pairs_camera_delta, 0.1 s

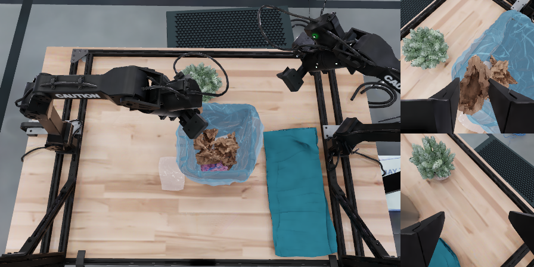R 256 -196 883, -45 -7 89, 63 -73 26, 80. L -23 -64 806, 46 2 89, 61 71 -34, 31. Camera 1019, 1 -32 -95

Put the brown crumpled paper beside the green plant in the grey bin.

R: position x=+0 y=+0 z=+0 rotation rx=-0.1 ry=+0.0 rz=+0.0 grip=-1 | L: position x=+28 y=+19 z=-7 rotation rx=+1.5 ry=+2.0 rz=+2.6 grip=-31
